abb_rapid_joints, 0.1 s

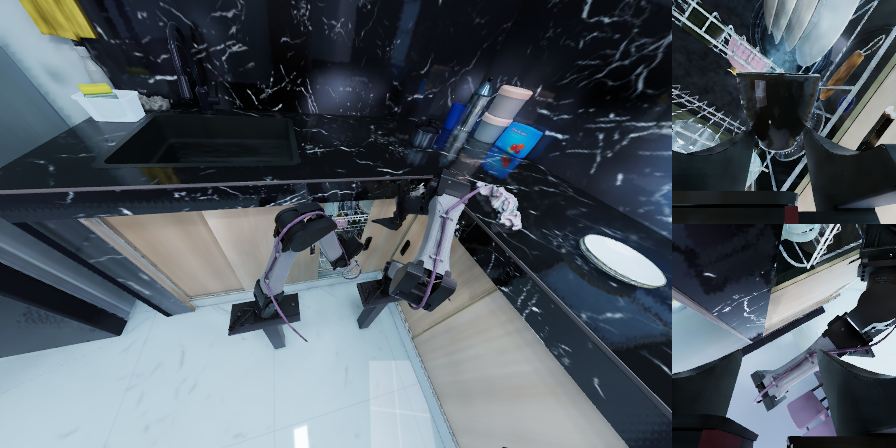R joints -37 48 70 -92 -59 34, 147 -145 -55, 66 58 -48, -47 -18 -86, 86. L joints -69 113 42 19 -42 95, 266 -66 -359, 79 -19 -59, -24 78 -57, 54. Camera -260 122 335, 65 -23 -72, -22 -97 11
T_ROB_R: MoveAbsJ [-36.7,47.7,70.2,-91.9,-58.8,34.1], vmax, fine, tool0;
T_ROB_R: g_MoveTo 86.0;
T_ROB_L: MoveAbsJ [-68.9,112.9,42.1,19.1,-41.7,94.9], vmax, fine, tool0;
T_ROB_L: g_MoveTo 53.8;

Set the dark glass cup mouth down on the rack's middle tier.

T_ROB_R: MoveAbsJ [-38.8,52.9,83.3,-89.1,-57.3,30.1], vmax, fine, tool0;
T_ROB_R: g_MoveTo 87.0;
T_ROB_L: MoveAbsJ [-67.9,121.5,49.0,22.6,-54.7,104.6], vmax, fine, tool0;
T_ROB_L: g_MoveTo 13.0;
